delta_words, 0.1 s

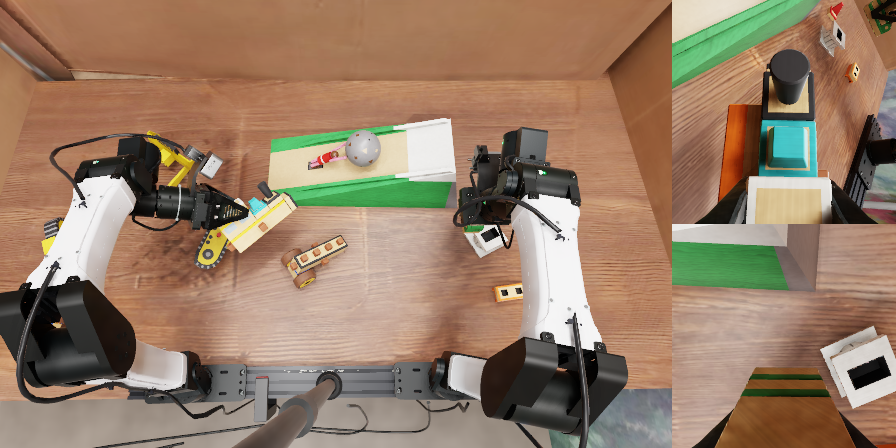R 263 687 264, -2 97 25, 100 1 3, 31. L -181 660 256, 87 49 8, 46 -72 -53, 31. Camera 850, 0 95 33, 100 0 0

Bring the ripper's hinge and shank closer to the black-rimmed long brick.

R left 18 down 13 near 12 tipaway 1 cw 1 tipright 1 close 31 L right 0 tipaway 0 close 31
